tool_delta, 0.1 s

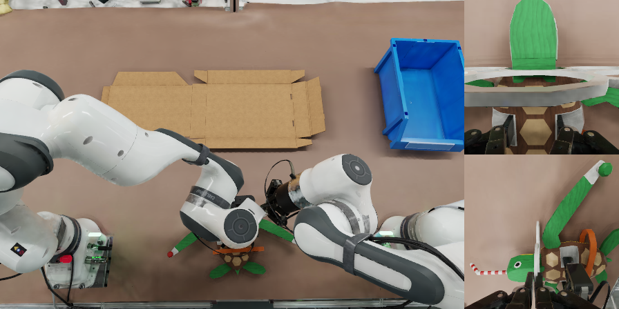R 93 876 167, -42 91 -4, 7 -1 -100, 4. L 6 980 95, 0 100 1, 100 0 9, 47. Camera 1036, 0 93 36, 100 0 0

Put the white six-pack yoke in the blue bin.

R499467493501503499496 L501501485500499502460
